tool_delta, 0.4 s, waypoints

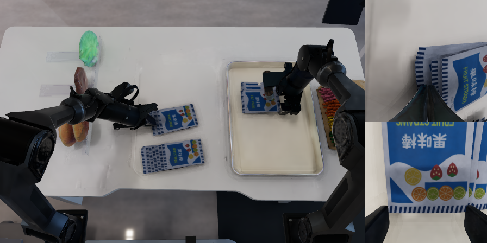R 281 823 389, -7 100 -2, 1 2 100, 72. L -103 838 328, 56 82 11, 80 -57 16, 0. Camera 857, -1 93 36, 100 1 0

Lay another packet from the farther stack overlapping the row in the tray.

R494497505501499499494 L498498501502499501500
